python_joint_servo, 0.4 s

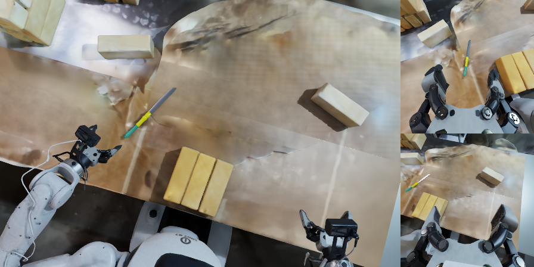R joints -17 11 76 -121 22 18 77, 354 -352 476, 80 21 -57, 25 -97 -1, 120. L joints 10 28 -29 -134 -16 -3 -39, 373 357 326, 75 -26 -60, -34 -94 -1, 93. Camera 412 31 1331, 6 2 -100, 28 -96 0
right.servo_j([-0.294, 0.195, 1.333, -2.119, 0.386, 0.306, 1.337])
right.gripper.move(0.120)
left.servo_j([0.181, 0.495, -0.509, -2.331, -0.278, -0.047, -0.685])
left.gripper.move(0.093)

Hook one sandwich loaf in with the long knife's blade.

left.servo_j([0.248, 0.466, -0.377, -2.323, -0.149, -0.076, -0.548])
left.gripper.move(0.084)
